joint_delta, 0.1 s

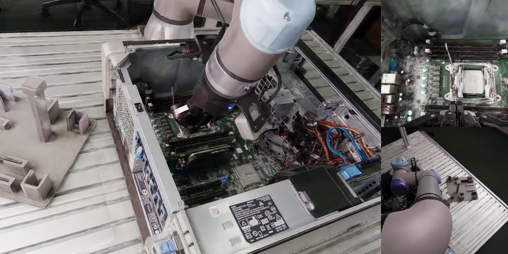R joints 62 -86 124 -115 -97 -28, 381 -89 72, -26 0 -97, -1 100 0, 0. Camera 696 -316 491, -55 39 -74, 36 91 21

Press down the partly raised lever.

R498516520464500498499
